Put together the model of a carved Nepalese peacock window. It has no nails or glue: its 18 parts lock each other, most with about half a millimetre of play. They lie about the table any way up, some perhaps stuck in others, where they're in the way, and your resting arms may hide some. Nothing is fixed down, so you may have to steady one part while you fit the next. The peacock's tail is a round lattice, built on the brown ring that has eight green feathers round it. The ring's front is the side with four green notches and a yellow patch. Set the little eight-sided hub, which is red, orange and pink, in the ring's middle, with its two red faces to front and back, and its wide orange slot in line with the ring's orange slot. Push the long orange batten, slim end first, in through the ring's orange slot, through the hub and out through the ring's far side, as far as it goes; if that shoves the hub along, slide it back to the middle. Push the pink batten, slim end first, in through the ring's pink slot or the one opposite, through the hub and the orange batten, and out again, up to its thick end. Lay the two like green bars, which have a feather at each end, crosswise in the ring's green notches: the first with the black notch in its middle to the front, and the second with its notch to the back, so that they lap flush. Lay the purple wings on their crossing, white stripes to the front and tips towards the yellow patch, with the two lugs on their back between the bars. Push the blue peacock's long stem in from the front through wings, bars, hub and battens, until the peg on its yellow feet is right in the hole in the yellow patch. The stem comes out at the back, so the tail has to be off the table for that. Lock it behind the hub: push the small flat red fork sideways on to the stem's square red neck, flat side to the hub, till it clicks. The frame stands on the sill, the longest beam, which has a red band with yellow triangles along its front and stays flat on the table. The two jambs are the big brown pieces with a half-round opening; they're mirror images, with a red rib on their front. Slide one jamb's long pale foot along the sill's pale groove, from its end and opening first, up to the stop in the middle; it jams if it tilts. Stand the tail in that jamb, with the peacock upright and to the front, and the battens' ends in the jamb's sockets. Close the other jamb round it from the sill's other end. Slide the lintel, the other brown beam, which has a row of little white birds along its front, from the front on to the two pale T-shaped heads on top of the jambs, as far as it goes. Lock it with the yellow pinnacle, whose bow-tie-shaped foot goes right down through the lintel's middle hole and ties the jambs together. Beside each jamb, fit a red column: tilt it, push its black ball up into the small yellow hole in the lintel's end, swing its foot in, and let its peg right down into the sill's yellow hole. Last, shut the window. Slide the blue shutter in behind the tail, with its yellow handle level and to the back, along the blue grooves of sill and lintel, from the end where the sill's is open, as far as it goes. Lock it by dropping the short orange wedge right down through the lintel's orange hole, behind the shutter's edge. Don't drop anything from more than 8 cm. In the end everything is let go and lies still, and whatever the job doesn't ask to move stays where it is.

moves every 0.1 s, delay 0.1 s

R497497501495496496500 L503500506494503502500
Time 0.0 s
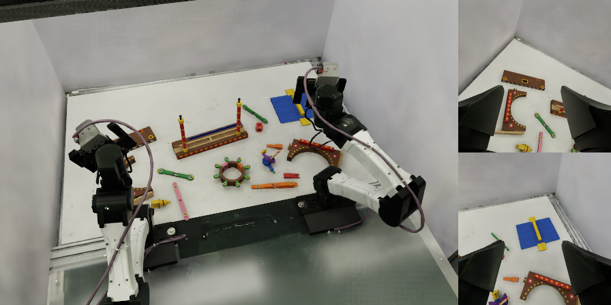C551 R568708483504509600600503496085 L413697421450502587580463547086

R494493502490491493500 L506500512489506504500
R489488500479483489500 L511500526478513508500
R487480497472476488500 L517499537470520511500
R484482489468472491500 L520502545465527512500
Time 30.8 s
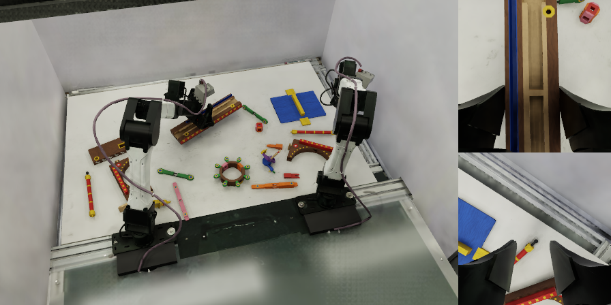C551 R612761507545577545571500430049 L480770510570552548558498418073

L500503503
L500505502
L500505501
L500505501
L500505502
L500505501
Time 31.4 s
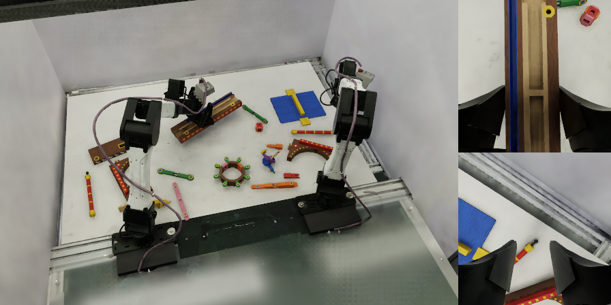C551 R612761507545577545571500430049 L480769510571551549558498418073

L500504502
L500501502
L500498502
L500497502
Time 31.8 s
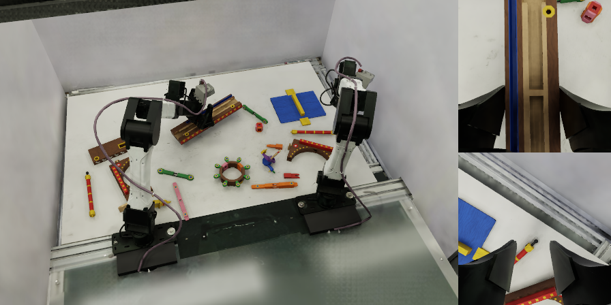C551 R612761507545577545571500430049 L480771510570552548558497418073

L500496502
L499498508501499501490
L497499514500498502490
L496500519500497504490
L494501522499496505490
L492503520498496507490
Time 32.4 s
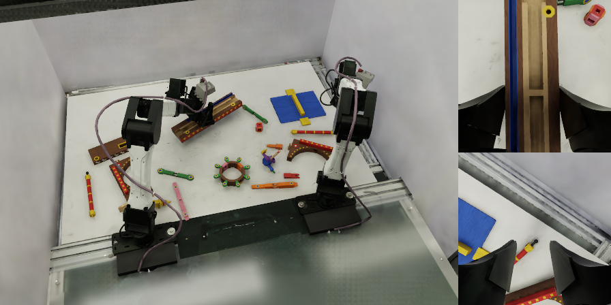C551 R612761507545577545571500430049 L480770514570552548558498418073

L490506519496495508490
L489508517495494508490
L488509516495494508490
L489512510496495507490
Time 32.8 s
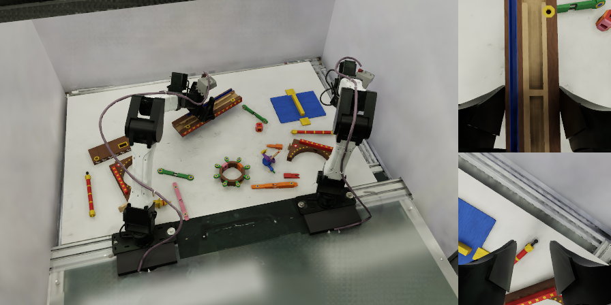C551 R612761507545577545571500430049 L480771519568555549559499419073

L490514505496496506490
L492515501497496505490
L492515501498497504490
L493512502499497504490
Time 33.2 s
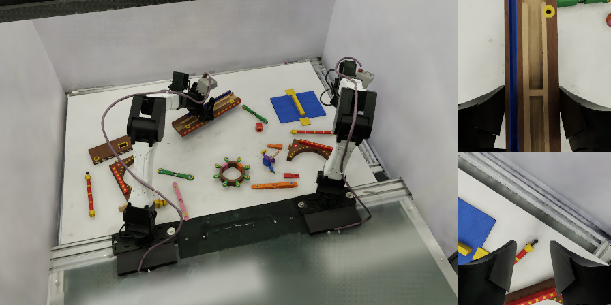C551 R612761507545577545571500430049 L479775521565559548560498420073

L493512502499497504490
L493512502500497503490
L493511503500497503490
L493509503501497503490
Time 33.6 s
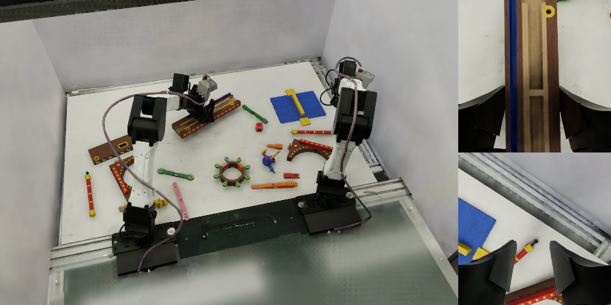C551 R612761507545577545571500430049 L479777520565560547560497420073

L494507503501497503490
L494506503501497503490
L494505503501497503490
L494505503501497503490
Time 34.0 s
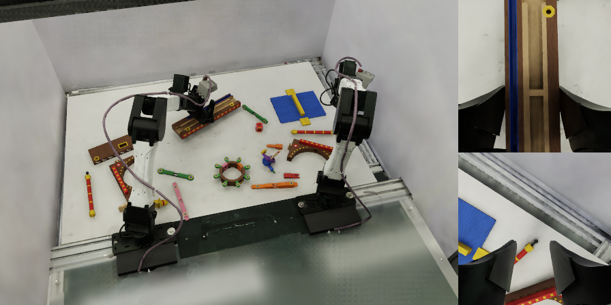C551 R612761507545577545571500430049 L479777521565560547560497420073

L494505502501497503490
L496504501
L497504500
L499503499
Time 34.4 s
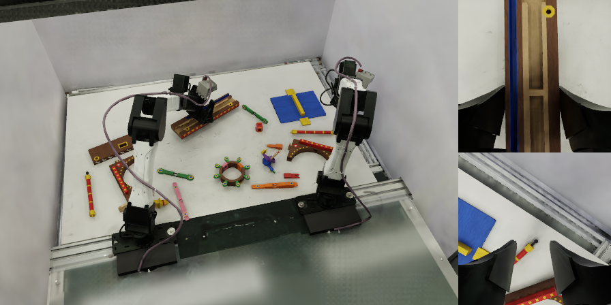C551 R612761507545577545571500430049 L478778521562561549562499422073

L499502499
hold
L501498501
L501497502
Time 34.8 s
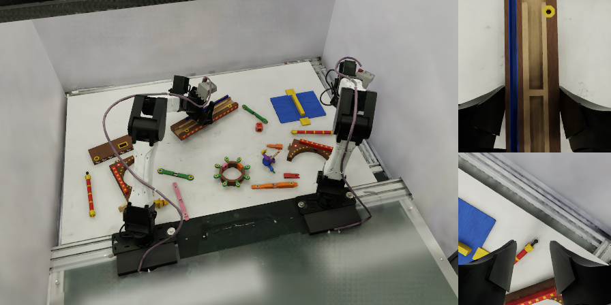C551 R612761507545577545571500430049 L477779521562562548563498422073

L501497503
L501497503
L501497503
L501497502
L501499502
L501501503
L501504502
L500506502
L500509502
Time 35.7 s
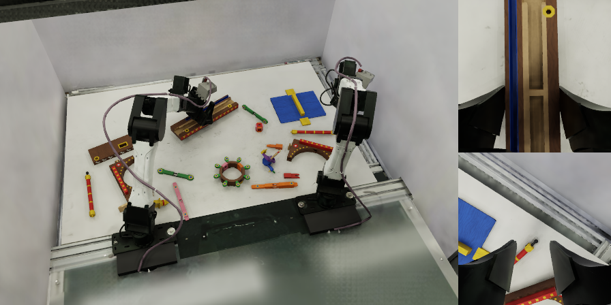C551 R612761507545577545571500430049 L477780521562562549563499422073

L500511501
L501509501
L501507501
L501503502
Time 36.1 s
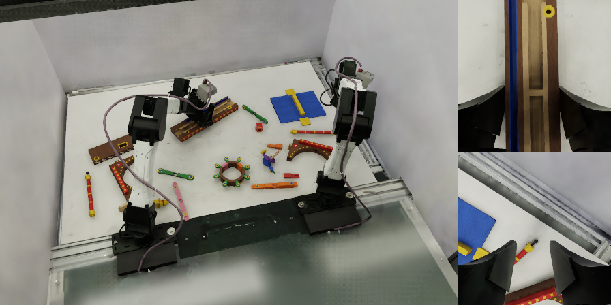C551 R612761507545577545571500430049 L477782520562562549563499422073

L501501502
L501501502
L501501502
L501501502
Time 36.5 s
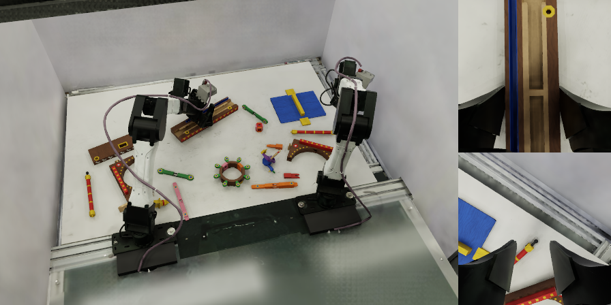C551 R612761507545577545571500430049 L477782520562562549563499422073

L501501502
L501500502
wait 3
L499497498
L498495495500501500490
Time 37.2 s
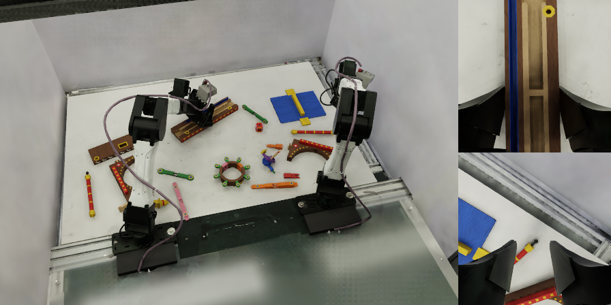C551 R612761507545577545571500430049 L477782521562562549563499422073

L498495495499501500514
L499494495499501500514
L499494495499501500513
L494507488493499503500
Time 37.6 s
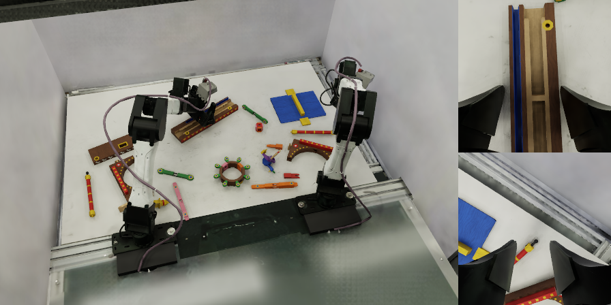C551 R612761507545577545571500430049 L480773525567551554560507420085

L489531478485497506500
L486549472479496507500
L485553470477495508500
L486553470477495507500
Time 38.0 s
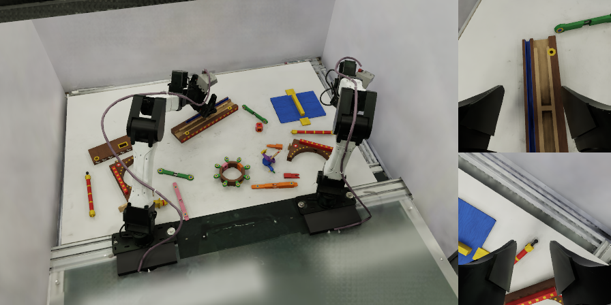C551 R612761507545577545571500430049 L481767527568547557559511420085

L487551470478496507500
L489547471479497506500
L492539474482498504500
L494526479486499503500
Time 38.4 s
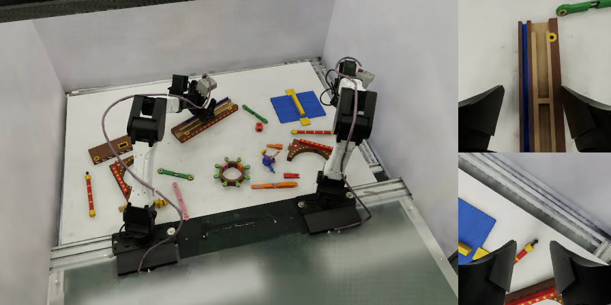C551 R612761507545577545571500430049 L478775525564554555562507421085

L496518482489500502500
L496517483489500502500
L496517482489500502500
L496517483489500502500
L496516484490500502500
L496516484490500502500
L496516484490500502500
L496516484490500502500
L497516484490500502500
L496516484490500502500
L496516484490500502500
L496516484490500502500
L496516484490500502500
L496516484490500502500
L500500500500500500500
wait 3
L495492494
L491483490
L495473476497502503500
L500462465496505505500
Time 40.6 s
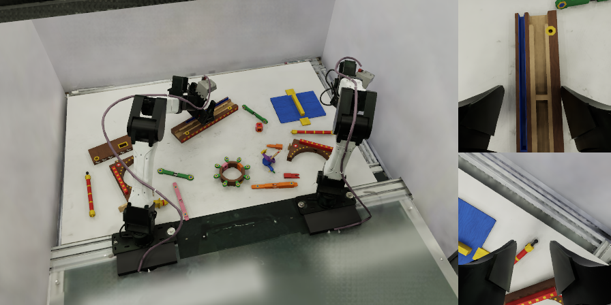C551 R612761507545577545571500430049 L477777522563557552562503421085

L522450457499512510500
L544443448499518512500
L561452432496524516500
L567463426495528519500
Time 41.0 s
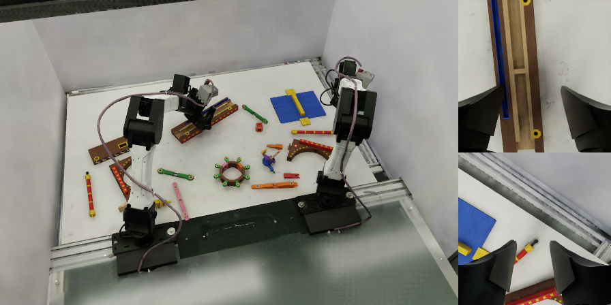C551 R612761507545577545571500430049 L479774507558571540556501417086

L554469427496529522460
L540466432498528522460
L529464433500530523463
L524463433501531522489
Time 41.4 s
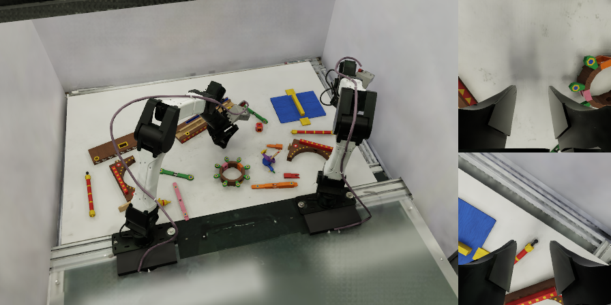C551 R612761507545577545571500430049 L495774479546588510527496404046

L520476445502528518493
L518489457503525514500
L513497482505515506500
L512503500507508500500
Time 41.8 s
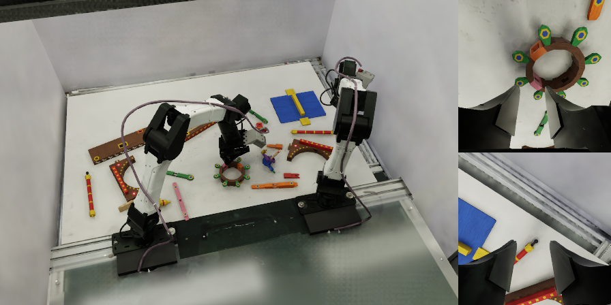C551 R612761507545577545571500430049 L500774458524597493499493400038

L510502509507503497500
L512499511506502495500
L517494514507502493500
L519493515507502493500
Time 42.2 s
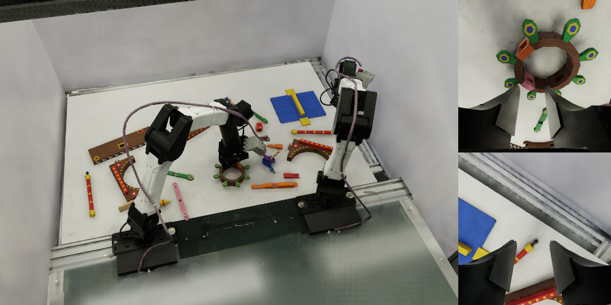C551 R612761507545577545571500430049 L498776456519598492496492400038

L519492515507501492500
L519492514507501492500
L518491514507501492500
L515491512506501494500
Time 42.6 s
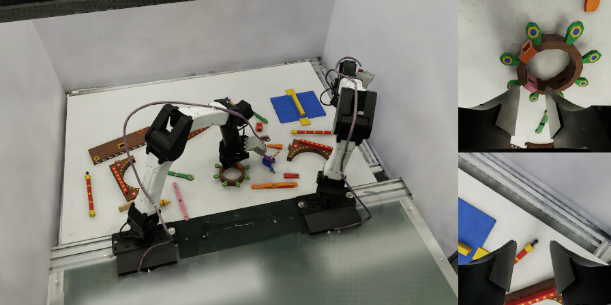C551 R612761507545577545571500430049 L499776457520598493496494400038

L511491509504501495500
L508492506503500496500
L505494502
L502496499
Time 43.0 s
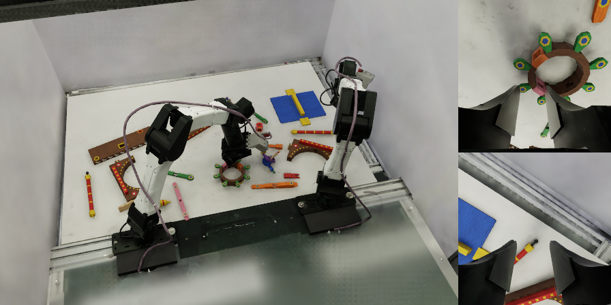C551 R612761507545577545571500430049 L502775460524597498495499400038

L501496498
L500496497
L500496497
L500497497
L500497497
L500498498
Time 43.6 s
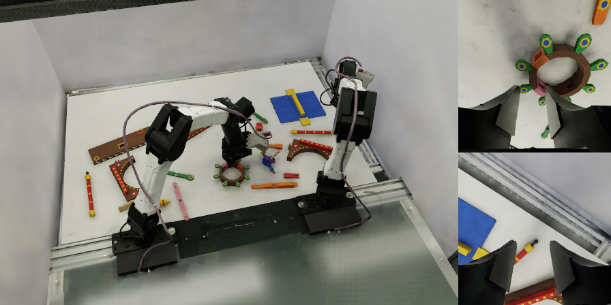C551 R612761507545577545571500430049 L503775460525597498495499400038

L499499498
L499501498
L499501498
L499501498
L498501498
L498501498
L498502498
L498501498
L498501498
L498503498
L497504498
L498507499
L499510499
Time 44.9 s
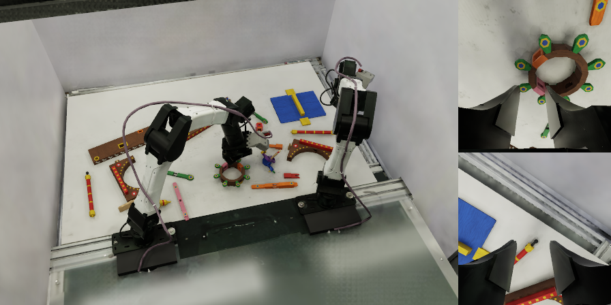C551 R612761507545577545571500430049 L502775459525597498495499400038

L501512501
L502514502
L504513503
L504514503
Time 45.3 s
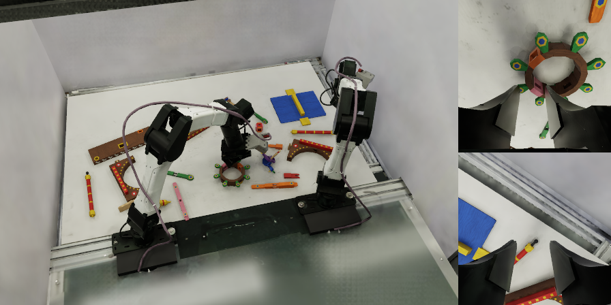C551 R612761507545577545571500430049 L502776459525597497495498400038

L505515503
L504516503
L504518503
L504519503
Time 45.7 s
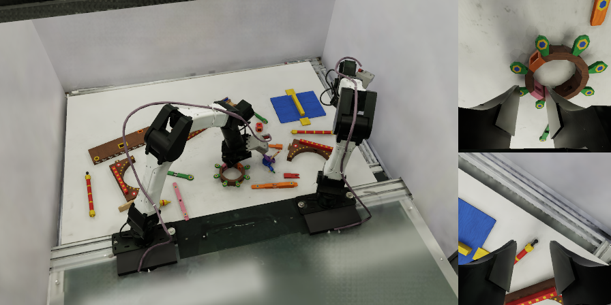C551 R612761507545577545571500430049 L502777459526597498495499400038

L503519503
L502518502
L502517501
L501517501
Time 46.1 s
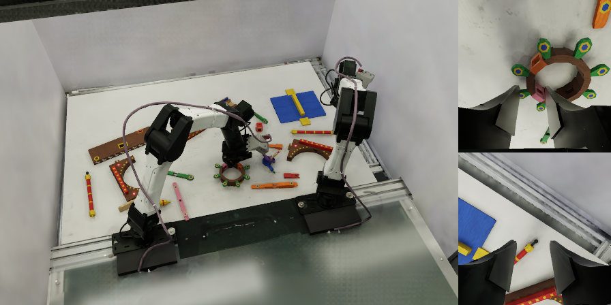C551 R612761507545577545571500430049 L503778459526596499495500400038

L501517501
L501517501
L500515501
L500510500
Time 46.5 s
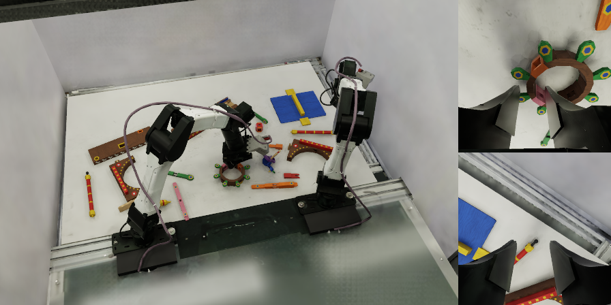C551 R612761507545577545571500430049 L503780459526597498495499400038

L500504501
hold
hold
hold
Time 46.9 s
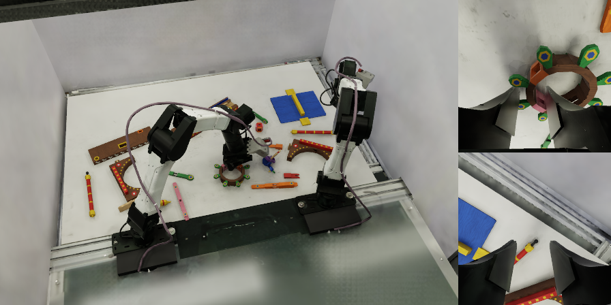C551 R612761507545577545571500430049 L503782459526597498495499400038

L500499500500500501463
L500499500500500501463
L500499500500500501476
L499499500500500501490
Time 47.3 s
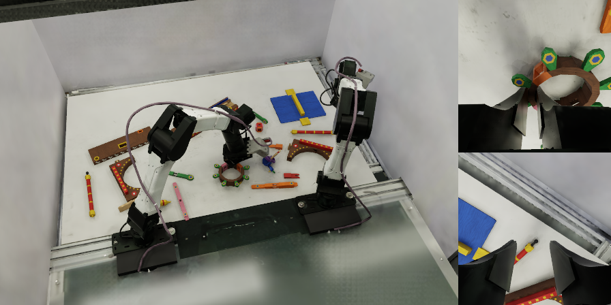C551 R612761507545577545571500430049 L503782459526597498495499400012

L499499500500500501490
L499499500500500501490
hold
hold
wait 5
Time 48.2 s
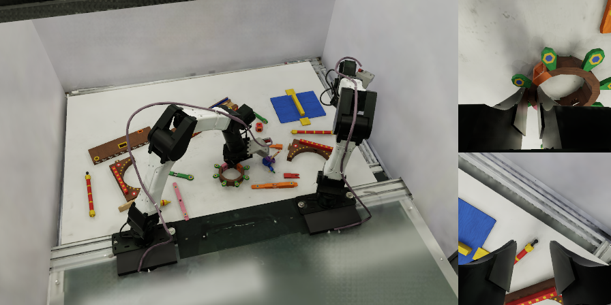C551 R612761507545577545571500430049 L503782459525597498495499400012

L500499501
L501499501
hold
L501499501
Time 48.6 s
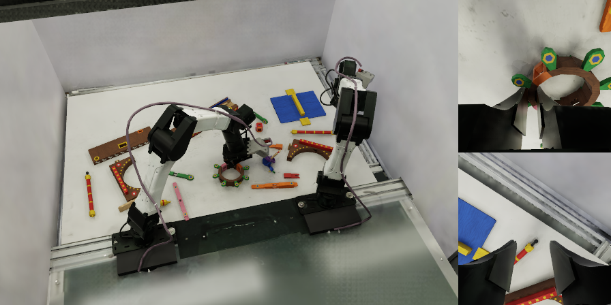C551 R612761507545577545571500430049 L503782459524597497495498400012

L501499501
hold
R491499507502496502500 L499489499500500500490
R482498513505491503500 L497480497499500501490
R461494524511482507500 L494466499499490494490
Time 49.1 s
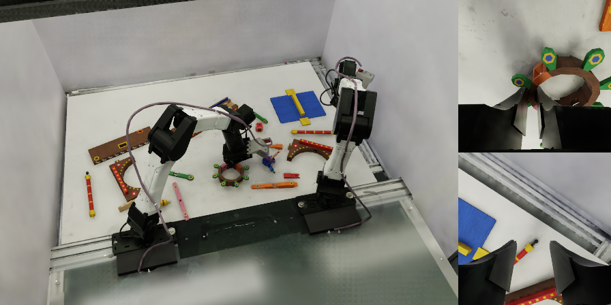C551 R612761507544577546572500430049 L503782459524597497495498400012

R443490533517475509500 L492456500499481488490
R427485533521468512500 L491451504498470478490
R419484528523463514500 L491449508496462470490
R415481520524460515500 L493454514495459464490
